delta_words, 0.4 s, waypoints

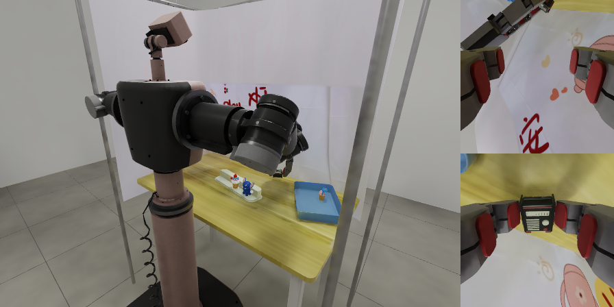R 255 514 1095, 6 91 40, -98 -1 18, 49. L 58 375 1182, 99 11 -11, 4 49 87, 106. Camera 572, 0 34 94, 100 0 0

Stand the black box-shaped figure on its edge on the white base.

R left 1 down 3 near 3 tipaway 0 close 1 L right 47 up 14 away 1 tipnear 9 cw 11 tipright 3 open 1
